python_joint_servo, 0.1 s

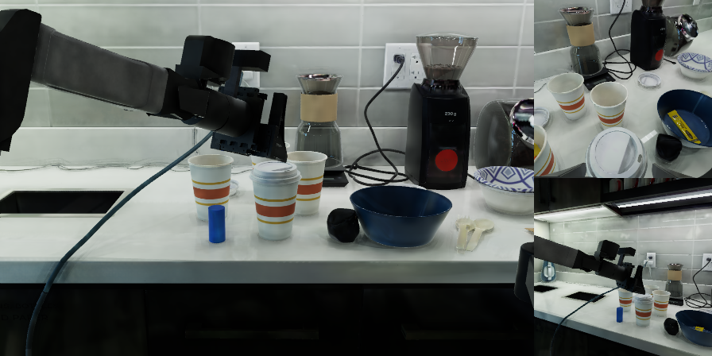R joints 1 110 92 -1 0 0, 579 6 159, 94 1 -33, 1 -100 0, 73. Camera -123 -501 374, 78 56 -28, 58 -81 0
arm.servo_j([0.013, 1.927, 1.600, -0.009, 0.007, 0.000])
arm.gripper.move(0.073)

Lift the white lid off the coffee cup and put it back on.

arm.servo_j([0.016, 1.969, 1.646, -0.052, 0.003, -0.006])
